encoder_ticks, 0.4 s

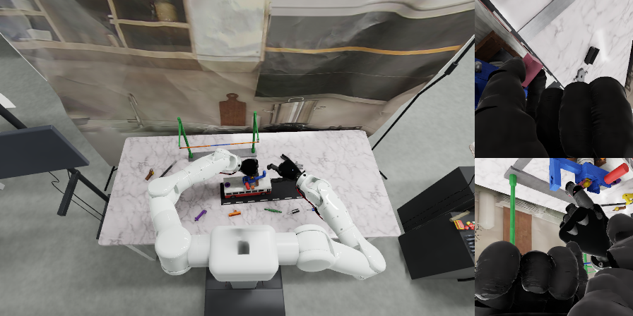R joints -103 -35 88 -119 -35 -19 9, 405 -153 261, -3 72 -69, -94 -26 -23, 45, tips -9 -133 203, -14 -177 193, -12 -132 120, 20 -127 119, 24 -145 107. L joints 21 -65 -2 -76 77 -37 11, 476 -51 141, 1 2 -100, 26 -97 -2, 12, tips -6 147 204, -2 160 189, -15 134 118, 3 130 110, 11 131 104. Camera -185 2 1382, 52 1 -85, -2 -100 -2
881,1646,3047,691,1646,1835,2147,45,-9,-133,203,-14,-177,193,-12,-132,120,20,-127,119,24,-145,107,2290,1314,2030,1181,2928,1622,2168,12,-6,147,204,-2,160,189,-15,134,118,3,130,110,11,131,104

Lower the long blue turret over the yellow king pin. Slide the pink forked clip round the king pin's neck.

881,1646,3047,691,1646,1835,2147,48,-9,-133,203,-14,-177,193,-12,-132,120,20,-127,119,24,-145,107,2294,1320,2029,1164,2923,1626,2153,0,-6,147,204,-2,161,189,-15,134,118,3,130,109,11,131,104
